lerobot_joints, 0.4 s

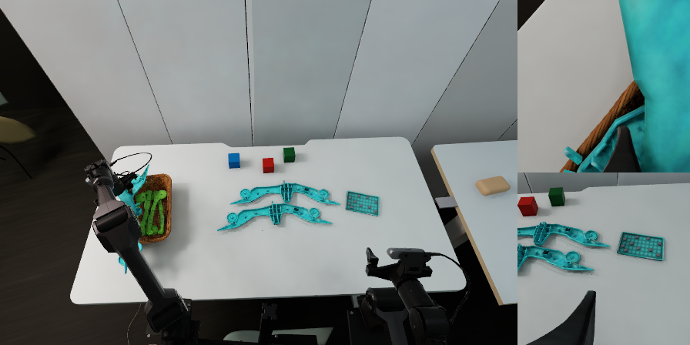R joints -4 -2 -28 -2 65 2, 107 -318 273, 84 -4 -53, -7 -100 -4, 100. L joints 30 130 -108 -3 62 -14, 436 550 121, 14 7 -99, 69 -72 5, 51. Camera -147 49 1095, 56 -2 -83, -6 -100 -2
{"right_j1.pos": -4.2, "right_j2.pos": -2.1, "right_j3.pos": -27.9, "right_j4.pos": -1.7, "right_j5.pos": 64.6, "right_j6.pos": 2.4, "right_grip.pos": 100, "left_j1.pos": 30.3, "left_j2.pos": 130.0, "left_j3.pos": -108.4, "left_j4.pos": -2.9, "left_j5.pos": 62.4, "left_j6.pos": -14.1, "left_grip.pos": 51}

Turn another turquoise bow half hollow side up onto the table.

{"right_j1.pos": -4.2, "right_j2.pos": -2.1, "right_j3.pos": -27.9, "right_j4.pos": -1.7, "right_j5.pos": 64.6, "right_j6.pos": 2.4, "right_grip.pos": 100, "left_j1.pos": 30.3, "left_j2.pos": 130.1, "left_j3.pos": -108.4, "left_j4.pos": -2.9, "left_j5.pos": 62.2, "left_j6.pos": -14.1, "left_grip.pos": 0}
